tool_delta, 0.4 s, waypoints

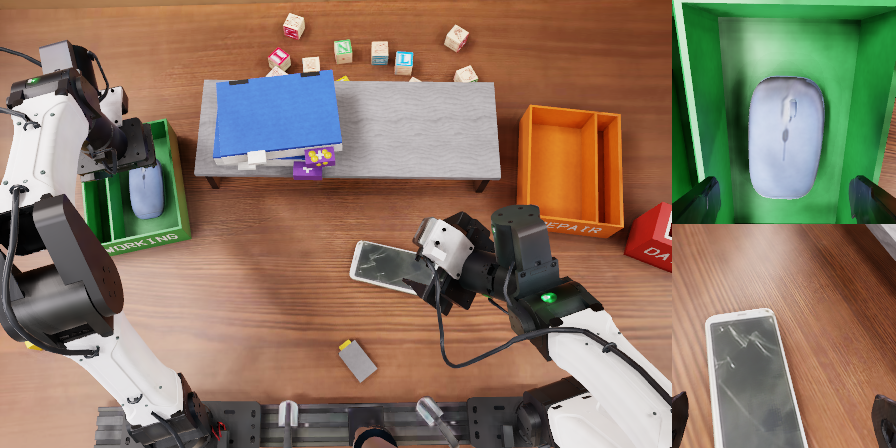R 117 812 215, -63 67 40, 46 -11 88, 90. L -338 810 364, -1 99 13, 98 -2 22, 67. Camera 902, -2 95 31, 100 2 0

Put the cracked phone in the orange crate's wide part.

R499498521515495485499 L500500500500500500499
